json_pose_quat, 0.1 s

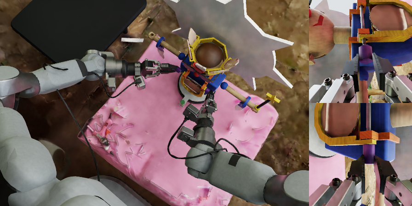R 538 56 173, 81 35 -47, 50 2 87, 16. L 532 214 169, 66 -74 -7, -12 -1 -99, 18. Camera 158 -1 1275, 20 16 -97, 64 -77 0
{"right": {"position": [0.538, 0.056, 0.173], "rotation": [0.241, 0.533, 0.673, 0.452], "gripper": 0.016}, "left": {"position": [0.532, 0.214, 0.169], "rotation": [0.210, -0.295, 0.670, -0.648], "gripper": 0.018}}

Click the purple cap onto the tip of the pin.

{"right": {"gripper": 0.000}, "left": {"position": [0.531, 0.205, 0.169], "rotation": [0.207, -0.290, 0.673, -0.648], "gripper": 0.000}}
